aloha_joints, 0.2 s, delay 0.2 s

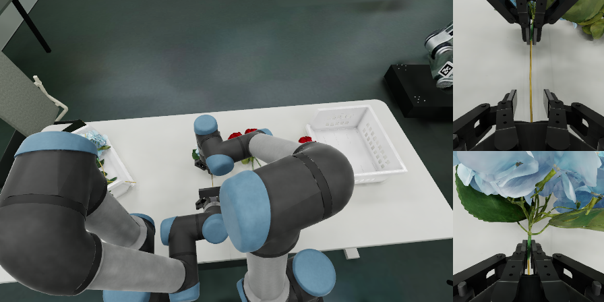R joints -164 -77 120 -133 -90 17, 428 12 78, -1 0 -100, -2 -100 0, 4. L joints -267 -90 157 -157 -47 -89, 315 11 66, 68 3 -73, 4 -100 -1, 36. Camera -99 -19 976, 57 -4 -82, -9 -100 -2
[-4.654, -1.575, 2.736, -2.740, -0.826, -1.547, 0.42, -2.860, -1.336, 2.090, -2.321, -1.573, 0.303, 0.05]

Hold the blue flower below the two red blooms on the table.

[-4.654, -1.578, 2.738, -2.742, -0.826, -1.547, 0.00, -2.860, -1.336, 2.090, -2.321, -1.573, 0.303, 0.00]
